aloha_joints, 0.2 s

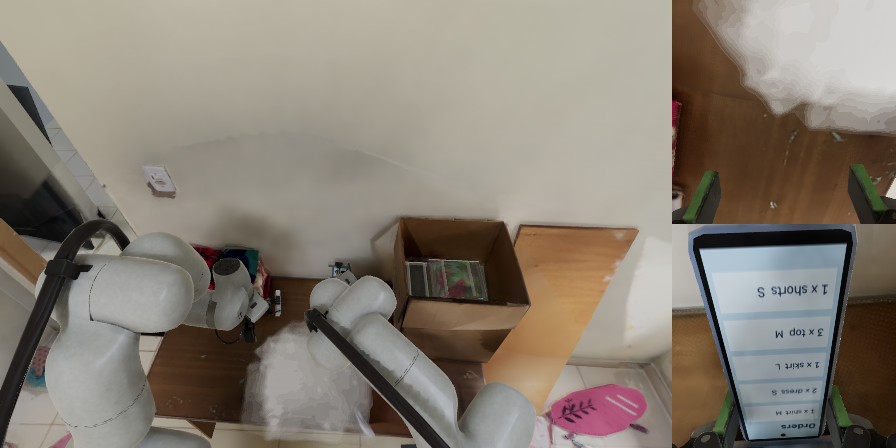R joints 49 72 -24 -99 5 190 49, 644 -53 39, 52 -6 -85, -11 -99 0, 63. L joints -8 18 -1 -149 1 167 72, 423 232 194, -1 0 -100, -99 -17 1, 90. Camera -121 -64 1273, 68 1 -73, -2 -100 -3
[-0.146, 0.313, -0.020, -2.599, 0.014, 2.909, 1.262, 0.99, 0.850, 1.259, -0.427, -1.731, 0.085, 3.323, 0.847, 0.70]

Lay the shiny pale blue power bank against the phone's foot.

[-0.146, 0.313, -0.020, -2.599, 0.014, 2.909, 1.262, 1.00, 0.725, 1.203, -0.320, -1.702, 0.007, 3.221, 0.770, 0.26]
